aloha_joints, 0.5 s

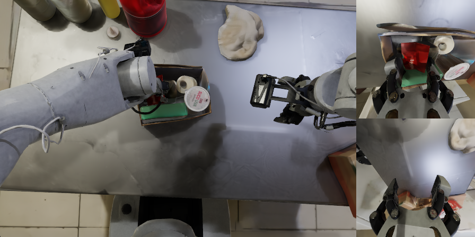R joints -119 49 111 -104 6 -39 42, 404 -272 213, 4 16 -99, 97 -23 0, 91. L joints 149 83 -127 -85 -92 29 -21, 449 57 100, 10 -15 -98, 15 -98 16, 56. Camera 299 2 861, 9 -2 -100, 2 -100 2
[2.608, 1.456, -2.208, -1.479, -1.614, 0.501, -0.359, 0.46, -2.072, 0.851, 1.937, -1.808, 0.102, -0.672, 0.731, 0.75]

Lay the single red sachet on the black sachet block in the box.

[2.630, 1.464, -2.201, -1.465, -1.609, 0.495, -0.348, 0.13, -2.072, 0.851, 1.937, -1.808, 0.102, -0.672, 0.731, 0.75]
